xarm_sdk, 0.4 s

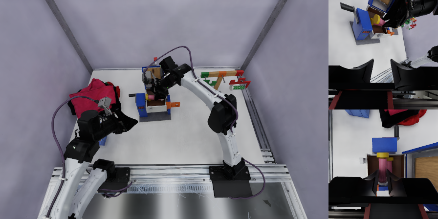R 377 68 175, -1 72 -70, 100 4 3, 23. L 199 174 230, 72 -56 -41, -20 -74 65, 54. Camera -114 14 860, 51 1 -86, -1 -100 -2
right.set_servo_cartesian([377.2, 68.0, 175.5, 177.2, -45.9, 94.4])
right.set_gripper_position(228)
left.set_servo_cartesian([198.5, 174.4, 230.0, 122.5, -39.8, 29.8])
left.set_gripper_position(548)

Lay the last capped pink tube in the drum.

right.set_servo_cartesian([368.8, 64.5, 177.7, 179.7, -46.9, 93.5])
right.set_gripper_position(0)
left.set_servo_cartesian([202.4, 181.8, 217.9, 126.7, -39.0, 29.3])
